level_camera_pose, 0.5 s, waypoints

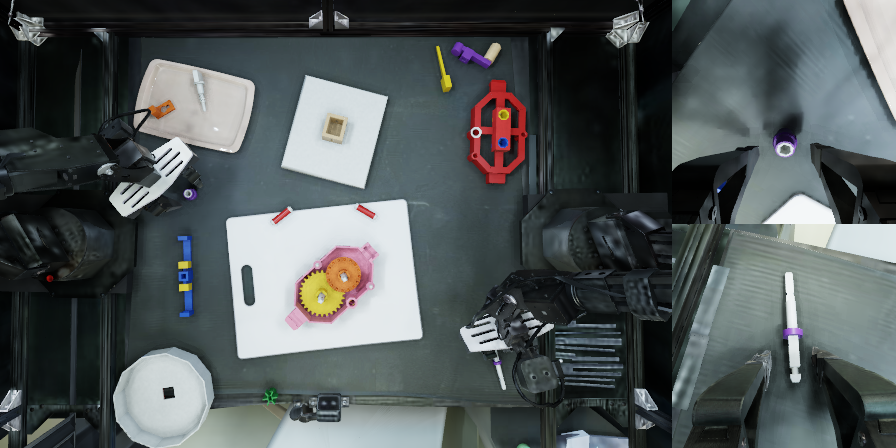R 319 686 -227, 19 71 -68, -96 1 -26, 31. L -280 670 78, 8 99 -8, 73 -1 69, 45. Camera 701, 1 100 3, 100 -1 0
R580672193519571432404501474031 L430667270508599492573499569045

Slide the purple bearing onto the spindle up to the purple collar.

R579673192519571432404500474031 L430672269508599492572500569046
